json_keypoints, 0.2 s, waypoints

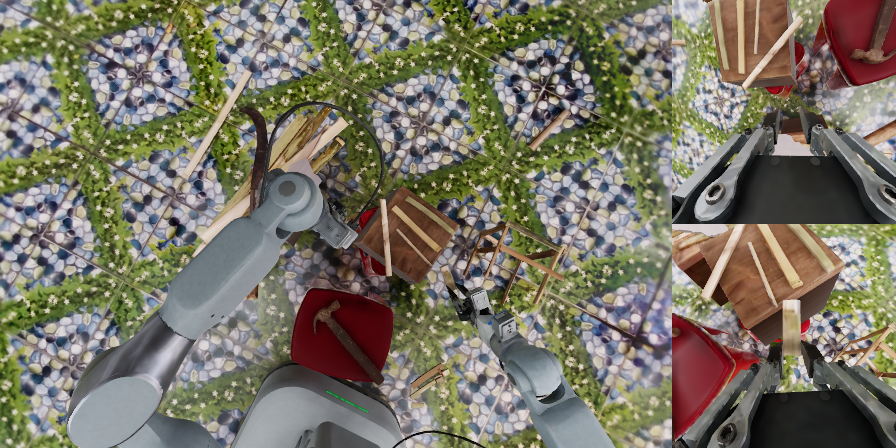R 547 -89 414, 32 40 -86, 76 -65 -2, 25. L 557 287 540, 6 -28 -96, -96 23 -12, 28. Camera 509 282 1317, 6 2 -100, 44 -90 1
{"right": {"points": [508.5, -137.6, 516.6, 530.0, -74.7, 414.2, 564.1, -103.7, 413.4]}, "left": {"points": [550.1, 320.5, 654.8, 533.9, 292.6, 536.8, 580.0, 281.5, 542.7]}}

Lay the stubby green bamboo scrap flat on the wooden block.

{"right": {"points": [518.0, -112.9, 530.8, 538.2, -53.4, 427.2, 566.4, -72.8, 427.1]}, "left": {"points": [550.0, 320.5, 654.7, 533.6, 292.9, 536.6, 580.3, 281.6, 542.6]}}
